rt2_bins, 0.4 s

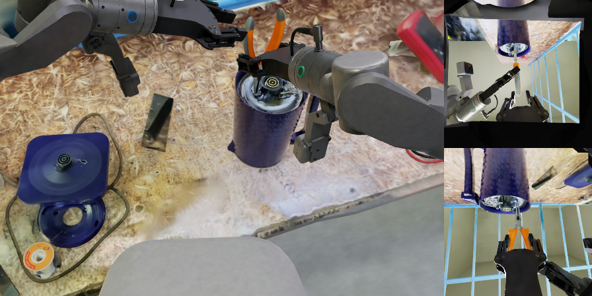R 499 -70 301, 75 34 -57, -41 91 0, 56. L 487 -21 371, 38 -80 -47, 90 43 0, 31. Camera 19 6 803, 52 -2 -85, 0 -100 3

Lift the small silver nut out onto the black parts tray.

0 128 128 128 128 128 128 84 134 138 118 125 127 137 166
